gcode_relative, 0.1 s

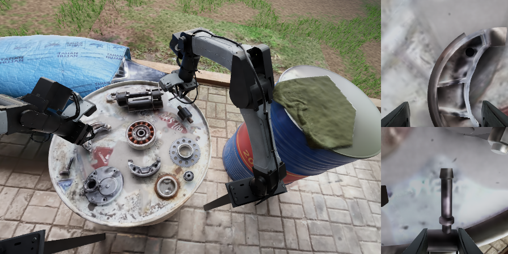R 426 -198 38, -8 17 -98, 94 35 -1, 24. L 312 168 41, 26 -21 -94, -65 -76 -1, 60. Camera -30 -51 613, 44 -23 -87, -25 -96 12

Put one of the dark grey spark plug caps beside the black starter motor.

T1 G91 G1 X0.6 Y0.1 Z-1.0 A-0.1 B-0.1 C0.1 S0.4
T2 G91 G1 X0.3 Y0.0 Z-1.9 A0.0 B0.0 C0.0 S58.6
